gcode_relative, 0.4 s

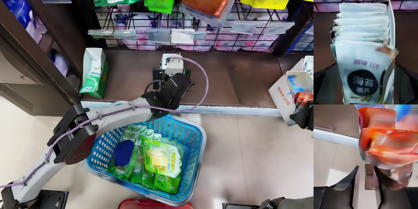R 350 -552 62, 73 24 -64, 26 -96 -7, 24. L 493 -76 82, 96 1 -27, 0 -100 -2, 85. Camera 37 -68 710, 46 6 -89, 7 -100 -3

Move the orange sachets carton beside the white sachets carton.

T1 G91 G1 X-0.7 Y0.9 Z0.2 A-0.1 B0.1 C-0.2 S17.6
T2 G91 G1 X0.4 Y0.3 Z0.5 A0.1 B0.5 C0.0 S79.3
